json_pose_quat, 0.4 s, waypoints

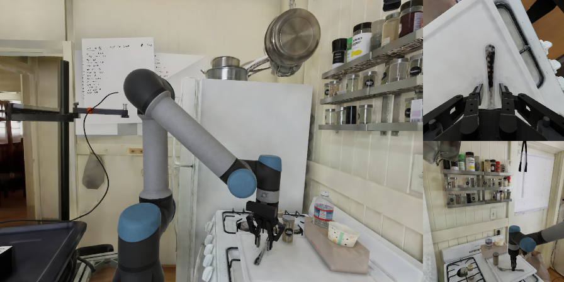R 406 17 100, -1 0 -100, -74 68 1, 30. Camera 71 -606 495, 21 97 -8, 98 -21 5
{"arm": {"position": [0.406, 0.017, 0.100], "rotation": [0.003, 0.402, -0.916, -0.003], "gripper": 0.030}}

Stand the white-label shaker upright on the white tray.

{"arm": {"position": [0.406, 0.017, 0.108], "rotation": [0.002, 0.400, -0.916, -0.002], "gripper": 0.064}}
